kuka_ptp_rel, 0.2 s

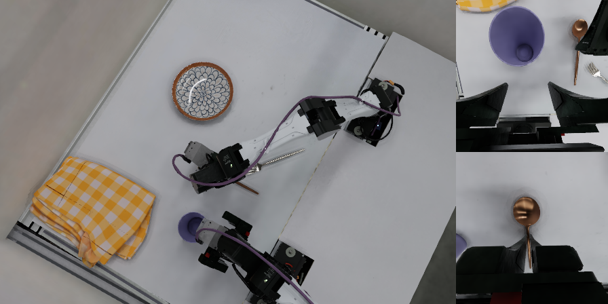R joints 56 147 131 -61 17 53, 306 123 16, 35 2 -94, 4 -100 -1, 6. L joints -9 38 27 -37 -6 -8, 200 288 102, 67 1 -74, 2 -100 1, 95. Camera 201 229 1224, 10 -14 -98, -86 -51 -1

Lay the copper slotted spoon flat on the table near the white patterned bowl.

R: PTP_REL {A1 0.12, A2 -0.20, A3 4.15, A4 -4.51, A5 0.06, A6 0.13}
R: GRIP(0.0)
L: GRIP(95.7)
